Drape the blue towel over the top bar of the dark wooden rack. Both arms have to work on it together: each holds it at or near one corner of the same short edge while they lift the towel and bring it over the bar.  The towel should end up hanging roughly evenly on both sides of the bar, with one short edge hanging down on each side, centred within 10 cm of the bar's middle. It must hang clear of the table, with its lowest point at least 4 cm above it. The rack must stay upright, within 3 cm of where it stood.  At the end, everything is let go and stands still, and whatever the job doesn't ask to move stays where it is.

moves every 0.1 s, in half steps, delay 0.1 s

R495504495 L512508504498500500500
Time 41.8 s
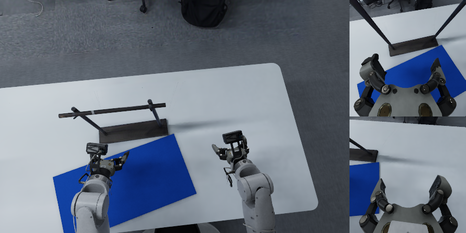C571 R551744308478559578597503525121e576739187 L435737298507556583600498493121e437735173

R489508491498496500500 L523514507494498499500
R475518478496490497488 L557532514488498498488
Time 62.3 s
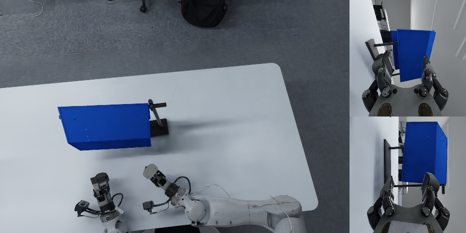C571 R468746278422504563499400505077e593720234 L417747273465473590503404472077e435726146

hold
hold
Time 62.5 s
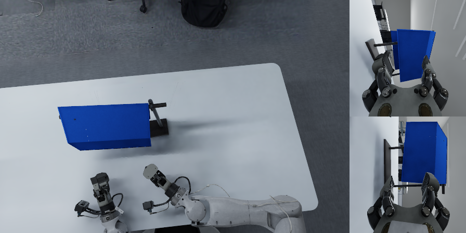C571 R468746278422504563499400505077e593720234 L417747273465473590503404472077e435726146

hold
hold
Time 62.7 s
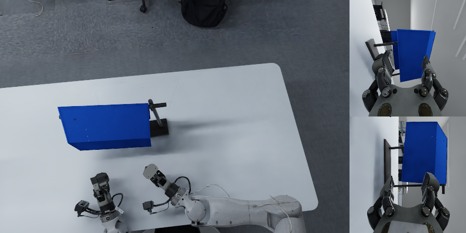C571 R468746278422504563499400505077e593720234 L417747273465473590503404472077e435726146

done
